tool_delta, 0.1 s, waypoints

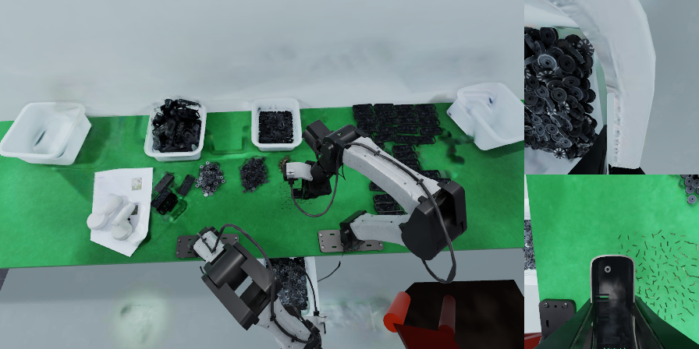R 116 717 312, -32 93 -16, -2 17 99, 30. L 59 906 -29, -2 98 20, 6 20 -98, 2. Camera 838, -2 89 46, 100 2 0

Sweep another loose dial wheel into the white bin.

R498505503498501497494 L501501500500500500498
